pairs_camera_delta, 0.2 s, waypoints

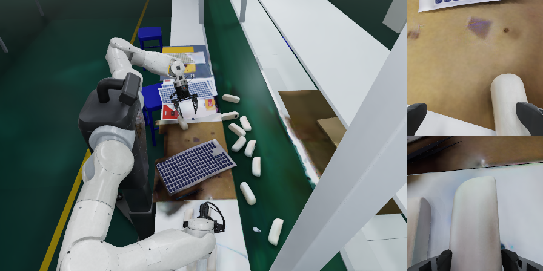R 5 339 984, 6 14 99, 99 7 -7, 37. L -84 -122 1431, 23 96 15, -94 27 -23, 73. Camera 995, 0 -71 -71

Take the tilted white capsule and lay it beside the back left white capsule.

R: position x=+0 y=+0 z=+0 grip=-14 | L: position x=-53 y=-24 z=+27 rotation rx=+0.6 ry=-2.8 rz=-0.7 grip=+1
